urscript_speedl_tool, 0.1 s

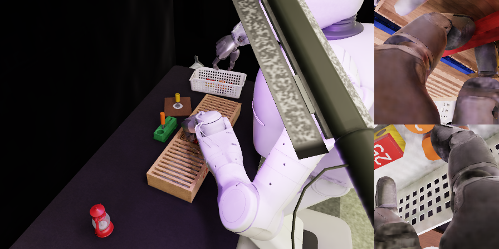R 184 690 1217, 4 97 23, 99 -1 -15, 43, tips -52 -68 201, -49 -121 201, -26 -77 96, -5 -81 91, 14 -87 80. L 59 745 794, 15 94 30, -81 -5 58, 8, tips -38 88 191, -38 103 191, -22 72 103, -2 75 100, 16 82 88. Camera 804, 0 66 75, 100 -1 0

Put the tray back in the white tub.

speedl(in_tool([0.000, 0.000, 0.000, 0.00, 0.00, 0.00]), a=5) # right
rq_move(129) # right
set_thumb([0.000, 0.000, 0.000]) # right
set_index([0.000, 0.000, 0.000]) # right
set_middle([0.000, 0.000, 0.000]) # right
set_ring([0.000, 0.000, 0.000]) # right
set_little([0.000, 0.000, 0.000]) # right
speedl(in_tool([0.003, 0.002, 0.008, 0.02, -0.12, 0.00]), a=5) # left
rq_move(255) # left
set_thumb([0.000, 0.000, 0.000]) # left
set_index([0.000, 0.000, 0.000]) # left
set_middle([0.000, 0.000, 0.000]) # left
set_ring([0.000, 0.000, 0.000]) # left
set_little([0.000, 0.000, 0.000]) # left
